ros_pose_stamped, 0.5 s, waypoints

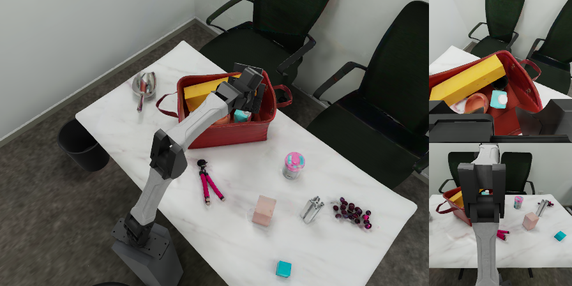R 531 -145 201, 72 10 -69, 14 -99 0, 74. Camera -206 -383 1181, 48 23 -85, 43 -90 0
pose: {position: {x: 0.5312, y: -0.1453, z: 0.2010}, orientation: {x: -0.916, y: -0.064, z: -0.394, w: 0.029}}
gripper: {position: 0.0740}

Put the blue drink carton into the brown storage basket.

pose: {position: {x: 0.5190, y: -0.1450, z: 0.2405}, orientation: {x: -0.903, y: -0.066, z: -0.423, w: 0.036}}
